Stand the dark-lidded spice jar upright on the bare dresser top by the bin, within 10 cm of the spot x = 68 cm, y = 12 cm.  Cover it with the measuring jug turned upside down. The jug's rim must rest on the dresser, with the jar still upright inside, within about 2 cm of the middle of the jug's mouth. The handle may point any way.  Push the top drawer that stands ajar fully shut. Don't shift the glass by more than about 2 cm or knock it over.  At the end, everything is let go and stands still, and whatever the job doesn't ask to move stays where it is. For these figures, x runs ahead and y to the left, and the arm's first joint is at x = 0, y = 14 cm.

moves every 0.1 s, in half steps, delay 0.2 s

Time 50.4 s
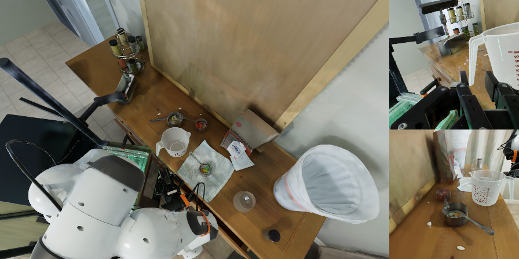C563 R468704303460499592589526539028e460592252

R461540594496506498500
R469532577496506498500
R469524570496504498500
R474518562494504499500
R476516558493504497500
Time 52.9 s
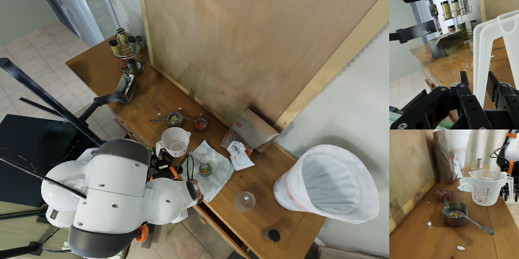C563 R457712330463500593590526536028e464593260

hold
hold
hold
hold
R500500500500500500472
R502500499500500500472
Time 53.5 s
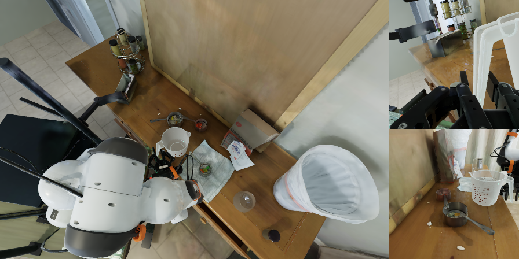C563 R457711330463500593590525536028e464593260

R502500499500500500474
R502500499500500500485
R502500499500500500487
R500500500500500500488
R502500499500500500488
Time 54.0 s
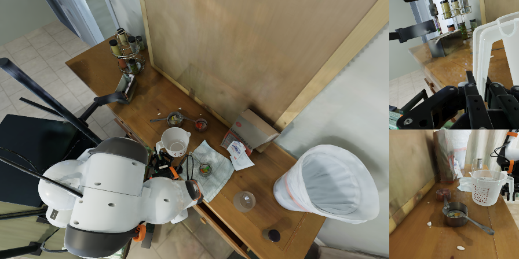C563 R457711330463500593590525536012e461591261

R502500499
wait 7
R499476498
R498452497
R502404489501500497490
R507358481503502493490
R538354452507510474490
R564368425509516456490
R581392405514520444490
R589410395516520437490
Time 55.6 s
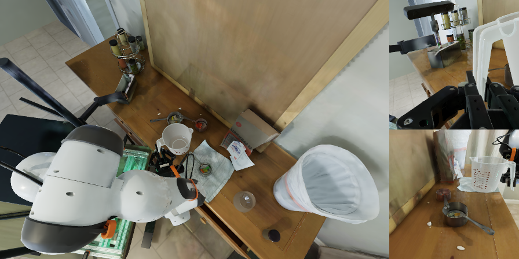C563 R464694326466501594593515533012e449583263

R594426394519520433490
R597436396520518432490
R600446400519516430490
R601452402518514431490
R602460403515514431490
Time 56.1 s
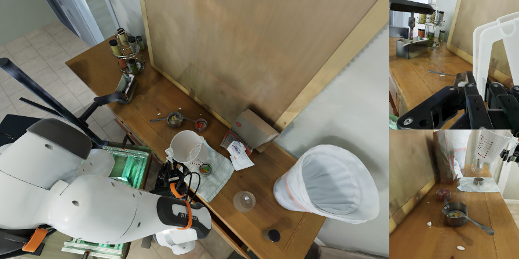C563 R483681308483504598595473517012e436577262

R606466405515514431490
R609474408515516431490
R612478408515516431490
R613484410512516430490
R613488410511516429490
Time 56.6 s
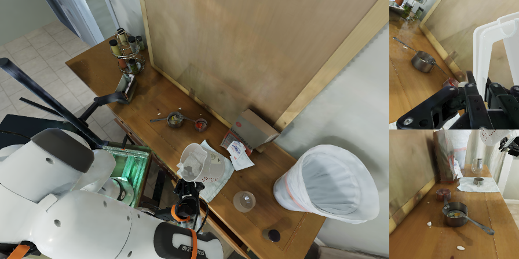C563 R502674292497507600575434507012e437578258

R615490409507516429490
R616492411507516429490
R616496411502516430490
R616498411499516429490
R619504411497516428490
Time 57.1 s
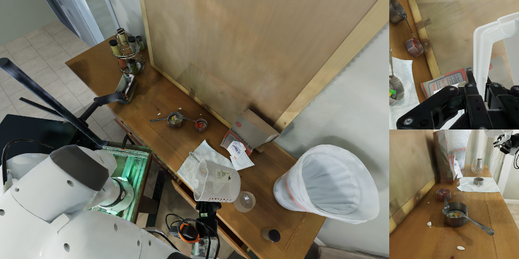C563 R523671277512505599540408500012e443582252

R622508412492518429490
R624514412490518430490
R625516414486518430490
R625520414484518432490
R627522416482518431490
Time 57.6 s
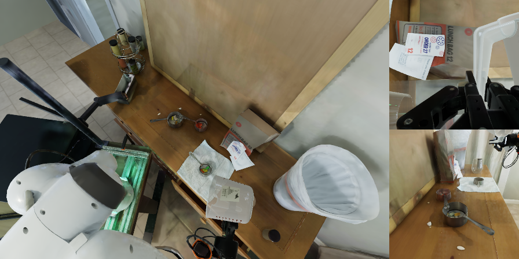C563 R543669262527503596497400504012e450588246

R628524417479518430490
R629526419477518431490
R631528420475518433490
R633530421474518434490
R633534421471518433490
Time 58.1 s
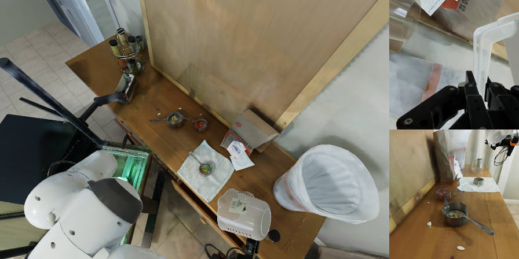C563 R564670248542503591459411522012e457596240

R634538420469518434490
R634540420466518436490
R634542420465518435490
R631544422464518437490
R629544426465516439490
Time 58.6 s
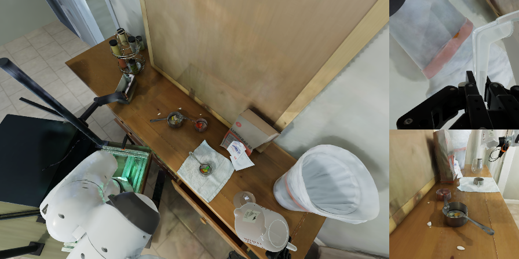C563 R587673235555503584435439545012e465607235

R608542439470514450490
R591538449476510459490
R562532467484506472490
R542526480491502482490
R526522488495500489490
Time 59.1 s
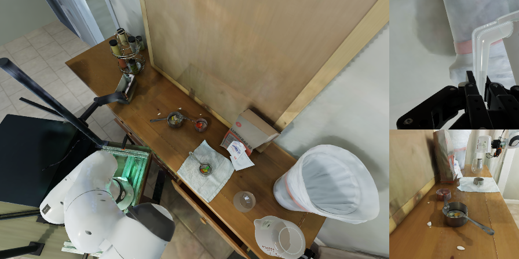C563 R603677225563501578427468560012e471619231

R519518492497500492490
R514518496498500494490
R512518497
R511518498
R507514500
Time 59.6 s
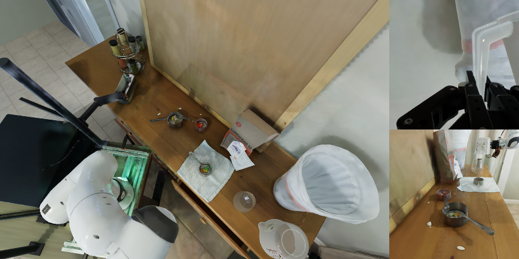C563 R605678223563501578426472561012e473624230

R504508500
hold
R499494498
R497494499
R497494499
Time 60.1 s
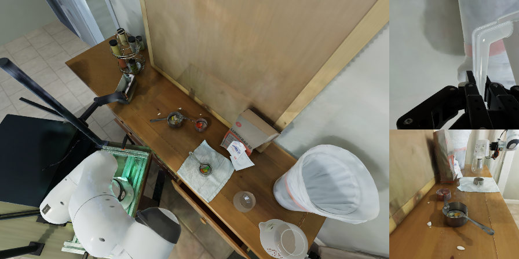C563 R607680223563500578425473561012e474626229

R496498500
R496498500
R496498500
R497498502
R497498502
R495498503
R497516502
R497532502
R498562504
R499588503
R501586502
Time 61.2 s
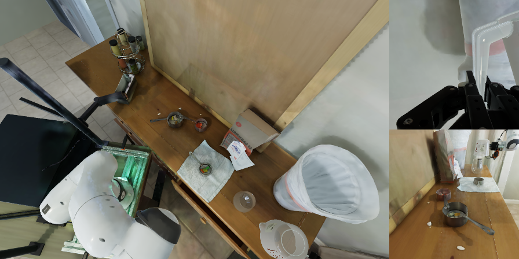C563 R607682223563500577426472561012e474628229

R504592500
R508586497
R512580497
R514560496
R514554496498498497490
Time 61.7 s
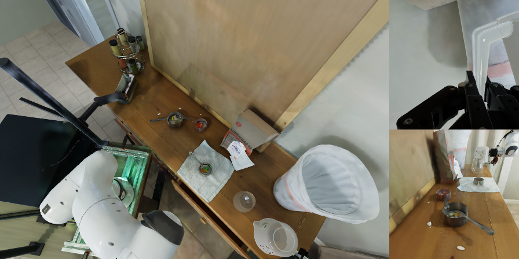C563 R605697224563500577426470560012e476635228

R513546494
R511544495
R509542496
R508534497
R506530498
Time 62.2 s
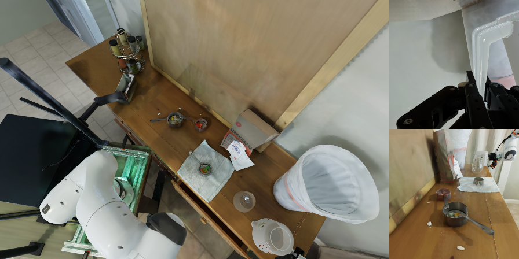C563 R606704224563499577426470560012e477641227

R506528498
R506528498
R504530500
R504532500
R503528501
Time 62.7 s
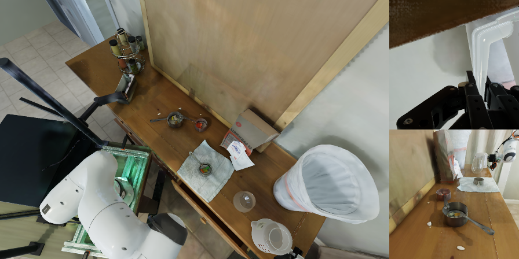C563 R607708224564499577426470560012e478645227

R503522501
R503516501
R503514501
R503512501
R501512502
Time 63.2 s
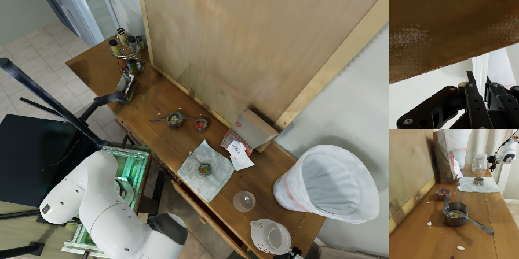C563 R607709224564499577426470561012e478647227

R499510503
R498508501
R498506501
R497506499
R497504499
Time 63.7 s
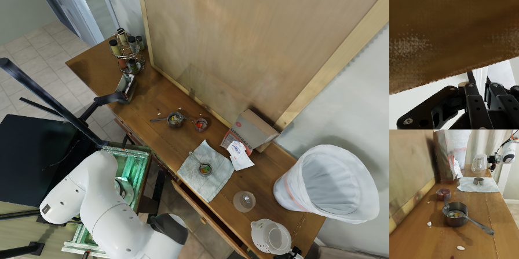C563 R607710224563500578425472560012e478649227

R496504500
R496504500
R496504500
R496504500
R496504500
R496504500
R496504500500500500516
R496504500500500500516
R496504500500500500516
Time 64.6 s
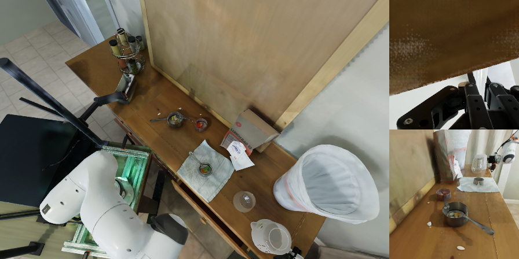C563 R607711224563500578425472560012e478650227

R499496503502500499508
R502488503
R505484504
R505486504
R506486501
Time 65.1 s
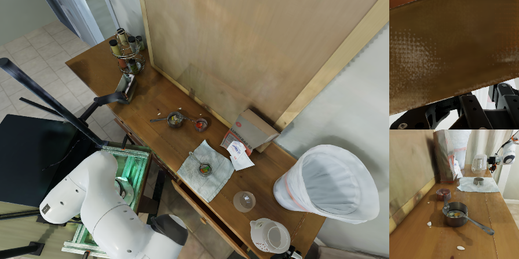C563 R606713224562500578425472560028e478650226

R506488501
R506490501
R504494500
hold
hold
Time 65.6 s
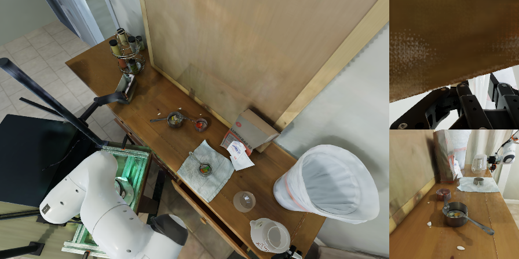C563 R607711224562499578424473560028e478650226

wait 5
R500504500
R500504500
R500504500
R500504500
R500504500
hold
hold
hold
hold
R486502483
R472502464
R440502429
R414498403
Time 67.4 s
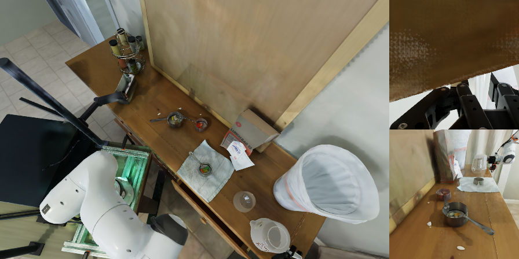C563 R606712223563500578425472560028e477650225

R376512397501498502472
R350526404500498504472
R332546435499498510475
R326558463498496511485
R325566492497496514495
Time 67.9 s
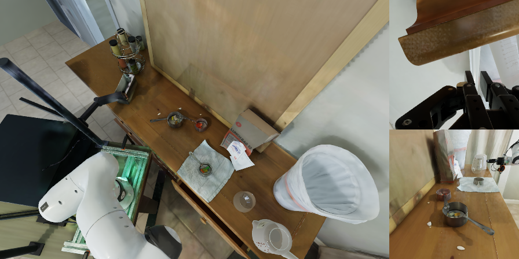C563 R588717203566502575429469563005e471648218

R327570509497496514500
R336578537496498517500
R344584558498500518500
R358590582498500518500
R373598599496502519500
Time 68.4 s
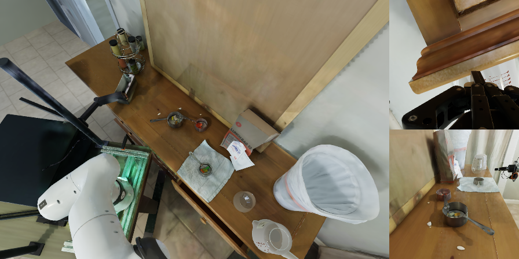C563 R560735200567510574435460565000e465641213

R381602608495502522500
R386604612495502522500
R399598613494500520500
R411590610495500518500
R453562600495500510500
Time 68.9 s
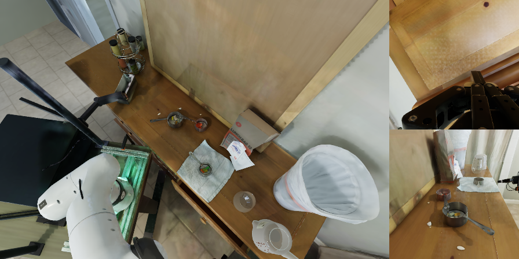C563 R538758216567521571445451567000e465637214

R489540590
R508516564
R516502542497496495500
R511496521497498495500
R509492511498498494500
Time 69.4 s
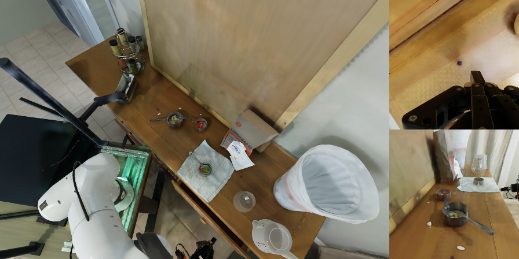C563 R532768229566527570449448568000e467637216

R507492507498498494500
R505492508498498494500
R505492508498498494500
R504492507
R502494503
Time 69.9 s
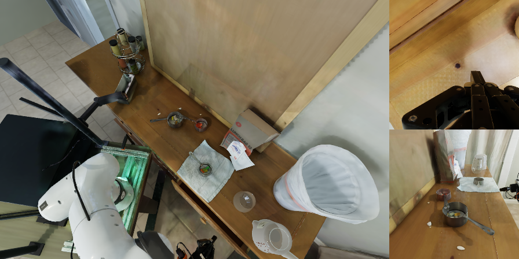C563 R533768230566526571447449568000e467637217

R499496498
R496498498
R497498499
R497498502
R498498504
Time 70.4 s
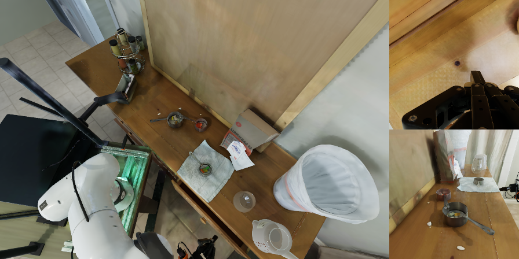C563 R533767230567525570447450569000e467637216

R498498504
R498500504
hold
hold
hold
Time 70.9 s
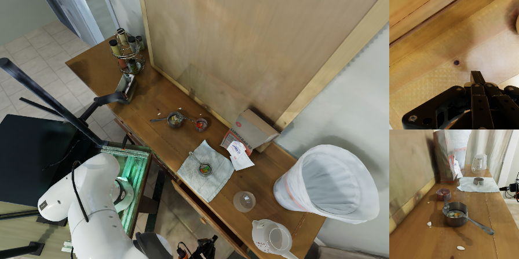C563 R533767231566525570446450568000e467637216

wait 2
R509500511
R521500522
R533500536
R543502544
R547502546
R551502546
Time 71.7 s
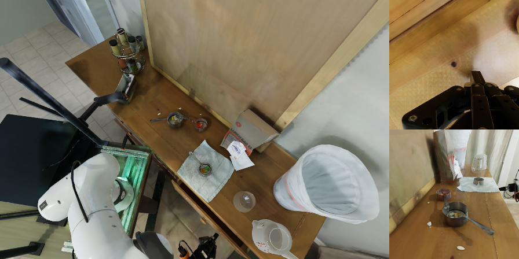C563 R536767235565525572445450567000e468637217

R544502538
R543502537
R539502534
R537502531
R533502526
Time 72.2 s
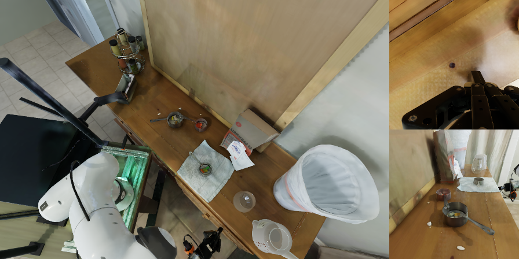C563 R541767241565526572445451567000e470636220

R531502525
R530502524
R529502522
R530502524
R530502524
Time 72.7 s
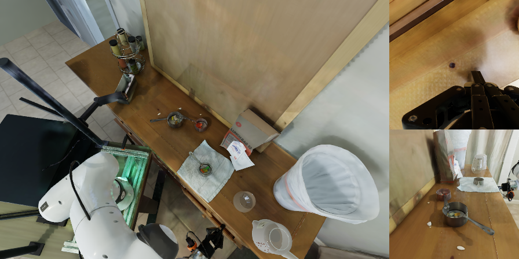C563 R544767244565526572445451568000e471636221

R527502520
R523502516
R519502511
R518502510
R517502508
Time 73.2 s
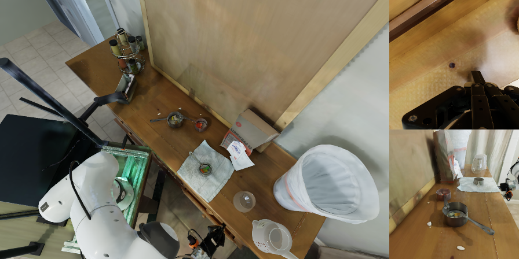C563 R546767246565526572445451568000e472636222

R517502508
R517502508
R515502509
R515502509
R515502509
R515500509
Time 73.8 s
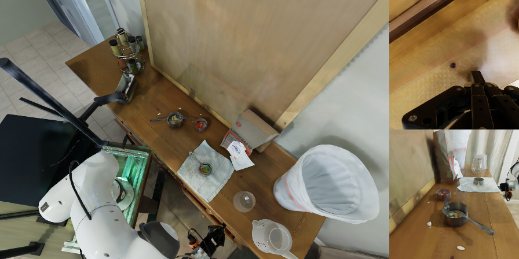C563 R546767246566526571447450568000e472636222

R515500509
R515500509
R515500509
R502500496
R489500483
R466492458500500500540
R443484434500500500540
R423470414502500499540
R409452407503500498540
R413448418504500500540
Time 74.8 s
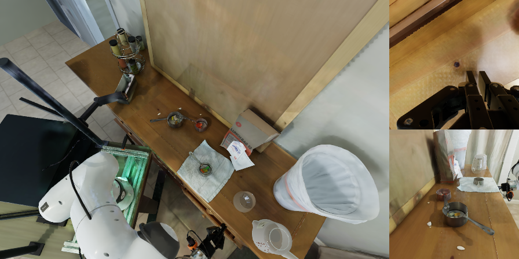C563 R543767240566528570447451569021e471635221

R423450433504498500540
R444460462504496500540
R461472484504496500539
R473482499504496500530
R475488502506494501520
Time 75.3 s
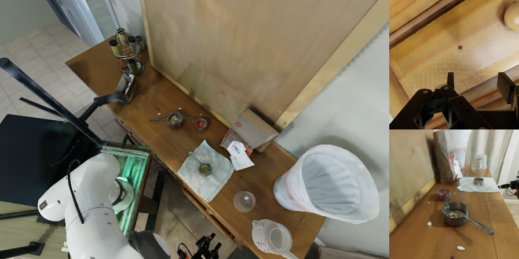C563 R534761228568527568448452571067e466631217

R477490501504494500511
R478490500504496500500
R481492496
R486492493
R490494492
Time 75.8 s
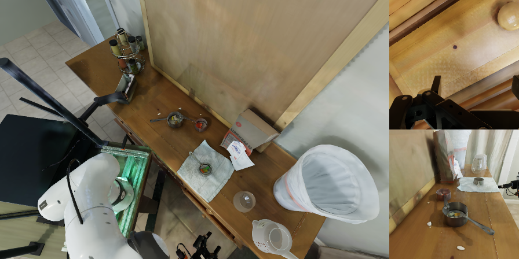C563 R532760230566526570447450569088e465630217

R496496493
hold
hold
R502502503
R502502503
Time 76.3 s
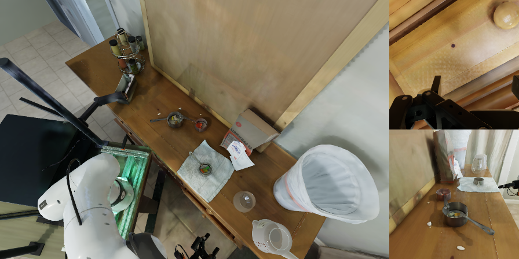C563 R531759228567526570447450569088e464630216

R502502503
R502502503
R502502503
hold
hold
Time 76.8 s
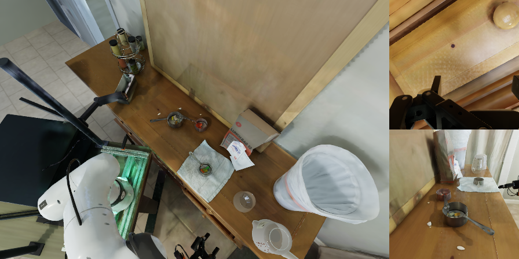C563 R531759228567526570447450569088e464630216

hold
hold
hold
hold
hold
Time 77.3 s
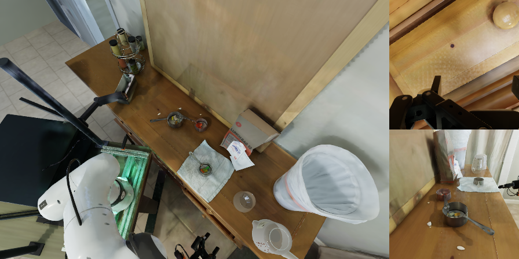C563 R531759229566525570447450568088e464630216

hold
hold
hold
hold
hold
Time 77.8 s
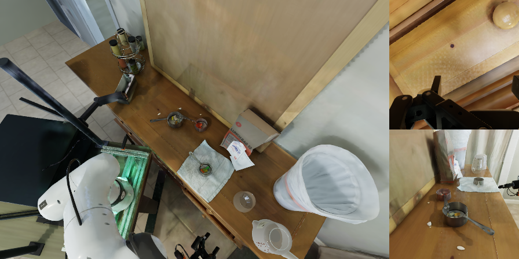C563 R531759229566525570447450568088e464630216

done
